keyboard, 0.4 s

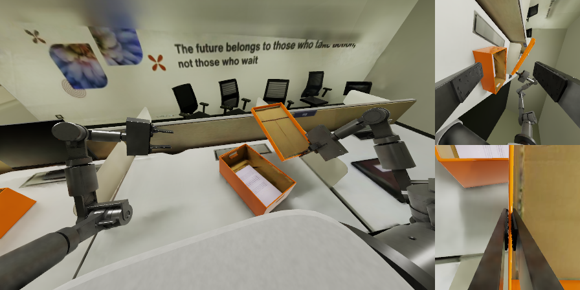R 480 512 505, -36 90 25, -30 -36 88, 3. L -250 369 487, 84 38 38, 31 -92 24, 77. Base. Head -14 40. Camera 756, -1 64 76, 100 2 0

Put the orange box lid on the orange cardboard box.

R> a99 r10 w55 i10 j4 x3 L> d21 r22 w15 k17 q2 l14 x1
